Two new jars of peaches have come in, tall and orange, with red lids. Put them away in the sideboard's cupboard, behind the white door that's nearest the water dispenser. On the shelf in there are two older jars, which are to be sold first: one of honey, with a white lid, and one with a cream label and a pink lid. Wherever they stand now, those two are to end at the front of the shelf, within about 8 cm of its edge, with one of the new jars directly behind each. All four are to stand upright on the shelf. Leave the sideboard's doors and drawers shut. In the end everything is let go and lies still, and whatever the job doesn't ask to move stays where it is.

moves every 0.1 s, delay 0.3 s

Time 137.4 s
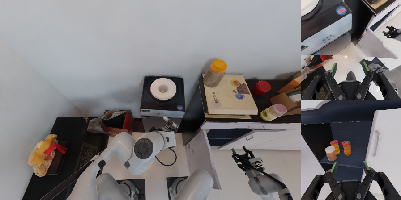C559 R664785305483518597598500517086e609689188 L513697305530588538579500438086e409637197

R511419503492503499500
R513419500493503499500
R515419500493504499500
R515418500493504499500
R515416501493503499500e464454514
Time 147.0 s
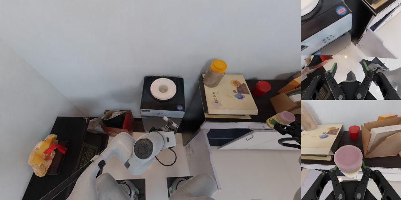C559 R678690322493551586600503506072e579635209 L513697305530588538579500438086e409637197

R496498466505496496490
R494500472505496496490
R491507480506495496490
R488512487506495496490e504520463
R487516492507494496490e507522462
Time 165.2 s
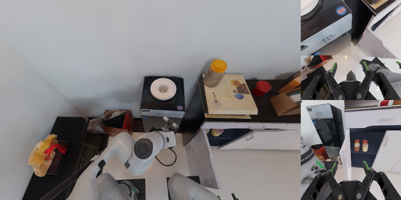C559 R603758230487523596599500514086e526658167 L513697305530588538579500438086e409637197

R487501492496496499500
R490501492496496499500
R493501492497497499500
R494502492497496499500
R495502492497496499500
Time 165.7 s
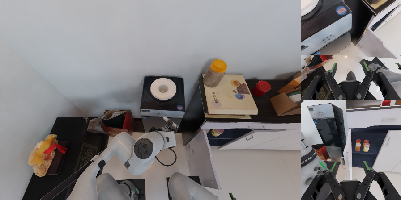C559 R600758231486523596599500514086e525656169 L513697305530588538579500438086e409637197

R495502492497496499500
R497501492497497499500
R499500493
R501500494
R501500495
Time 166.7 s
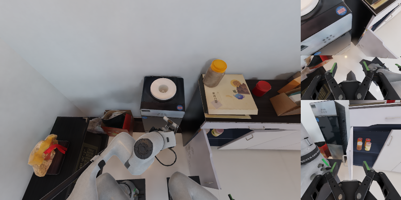C559 R598758228484527595599499517086e524656170 L513697305530588538579500438086e409637197

R500500516
R498500531
R497500545
R498501555
R509501549
R521499539501504502500e510513488
R535498527502504502500e517519482
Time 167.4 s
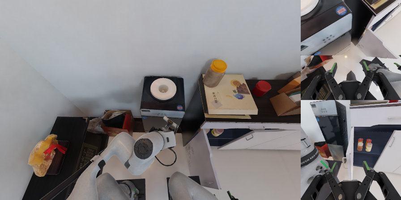C559 R597758234482527594598499520086e524655170 L513697305530588538579500438086e409637197

R545497521503505501500
R555495519504505501500
R561493518505506501500
R563493518506507501500
R568493521507509500500
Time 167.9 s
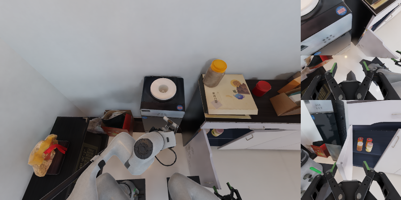C559 R602760244480531593598500521086e529656168 L513697305530588538579500438086e409637197

R570492524507510500500
R572492527508510500500
R562492525508509501500e527544476
R562492528508509501500e529545477
R563493531508510502500
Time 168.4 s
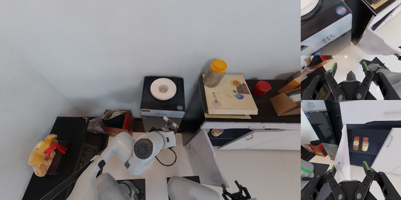C559 R617761246481533592598500520086e540660164 L513697305530588538579500438086e409637197

R566493534508510501500
R558493532509509502500
R558493535509509502500
R558494538509510502500
R561494542508511502500
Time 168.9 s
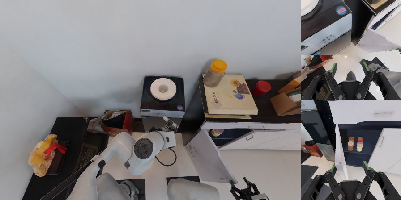C559 R632761252483534593598499518086e550667161 L513697305530588538579500438086e409637197

R553494538508510503500
R552494541508511503500
R552495543508512503500
R554495547508513503500e534544496
R547495542508512503500e529542495
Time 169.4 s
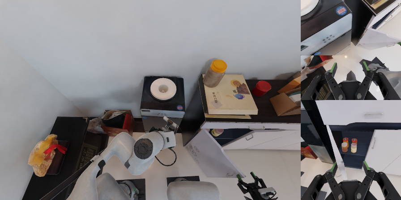C559 R646761259487533593599498514086e561672160 L513697305530588538579500438086e409637197

R546494546508512503500
R545494548509513502500
R546494552508514502500
R540494547508512503500
R538495550508512503500
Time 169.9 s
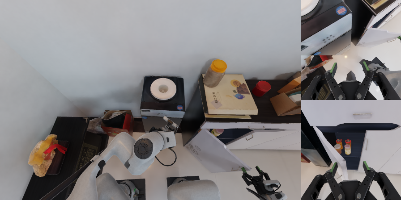C559 R658761269495533594600498506086e570678160 L513697305530588538579500438086e409637197

R536495553508512504500
R537495557508513504500
R531495551508511504500
R529496554508511504500
R527496556508511504500
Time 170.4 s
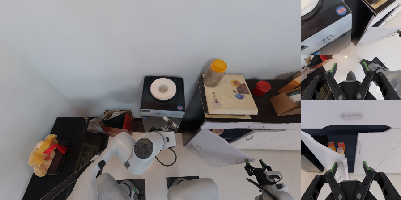C559 R669761281505533594600496496086e579684163 L513697305530588538579500438086e409637197

R526496557508512504500
R524496561508512504500
R521497563508512504500
R518497564508511504500
R515497564508511504500
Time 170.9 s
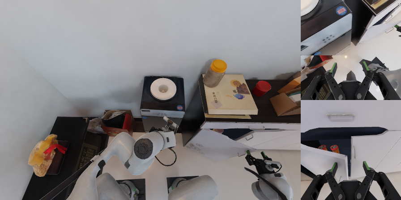C559 R677761295514532594599495486086e589690167 L513697305530588538579500438086e409637197

R511498560508509505500
R508498556508508505500
R504498543508506505500
R502498539507506505500
R501498536507505505500
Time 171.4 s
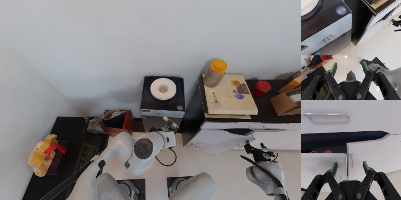C559 R683761311524531592597494477086e600698175 L513697305530588538579500438086e409637197

R501498535506505505500
R500498531506504505500
R500499530506504505500
R500499529506504505500
R499499528506504505500
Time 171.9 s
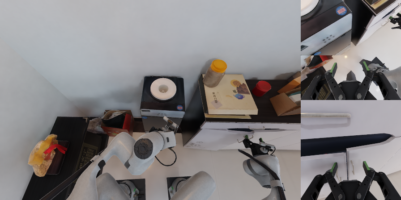C559 R684761319527530592596495473086e605703179 L513697305530588538579500438086e409637197

R499499528506504505500
R499499530506504505500
R499500532506504505500
R498500532505504505500
R498500531505503505500
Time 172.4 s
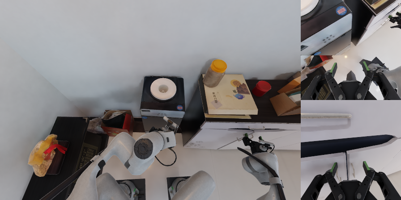C559 R685760322528529591596495472086e606704182 L513697305530588538579500438086e409637197

R498500529505503505500
R498500527506502505500
R498500525506502505500
R497500525506502505500
R497500524506502505500
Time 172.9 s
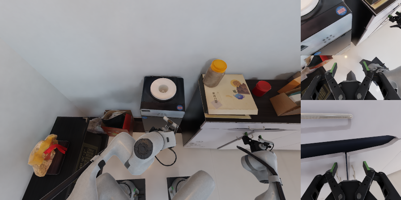C559 R685760324529530591595494471086e607705183 L513697305530588538579500438086e409637197

R497500524506502505500
R496500524506502505500
R496500524505502505500
R496500524505502505500
R496500524505502505500
R496500524505502505500
R496500524505502505500
R500500500500500500500
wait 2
R497503500
R496505500
R491502486
R487499472
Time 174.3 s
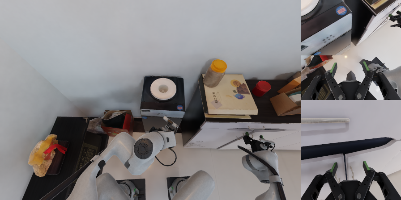C559 R687759324530529591595494470086e607705183 L513697305530588538579500438086e409637197

R484496466
R479493457
R476492456
R475492459
R478495472
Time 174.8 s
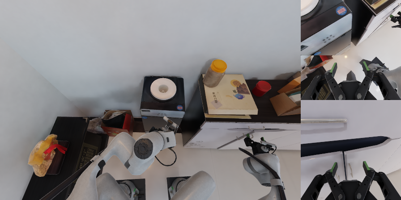C559 R686758319531528591595494470086e604704179 L513697305530588538579500438086e409637197

R480496478
R482496483
R484496485
R485496485
R486496486
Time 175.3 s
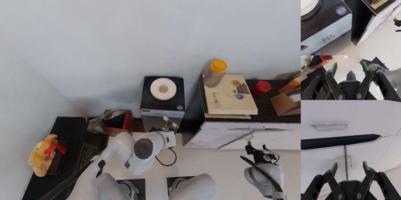C559 R682756306530528591595494470086e595700170 L513697305530588538579500438086e409637197

R487496487
R488496488
R488496489
R488496489
R489496492
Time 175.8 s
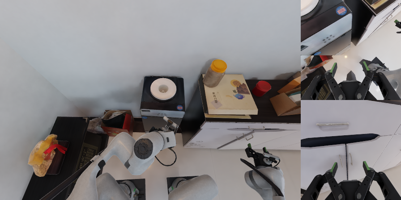C559 R680755301530528591595494470086e591698167 L513697305530588538579500438086e409637197

R490497494
R490498496
R491498498
R491498498
R492498498
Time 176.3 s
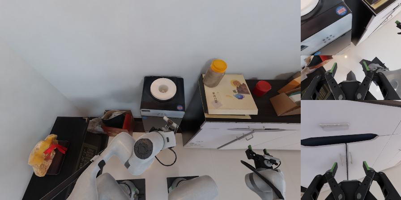C559 R679754299530528591595494471086e588696165 L513697305530588538579500438086e409637197

R493499498
R495499498
R498500498
hold
hold
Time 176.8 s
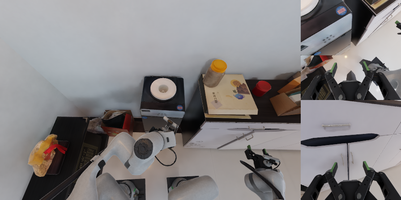C559 R677754299529529591596495471086e588695165 L513697305530588538579500438086e409637197

R502500501
R502500501
R502500501
R502500501
R502500501
R502500501
R501500501
hold
R501500502
R501500502
R501500502
R501500502
R501500502
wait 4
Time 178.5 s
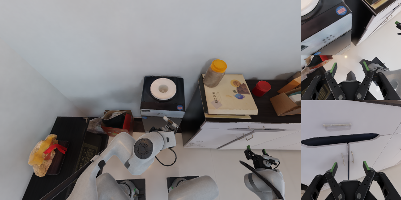C559 R676754298529530591595494471086e587694165 L513697305530588538579500438086e409637197

done
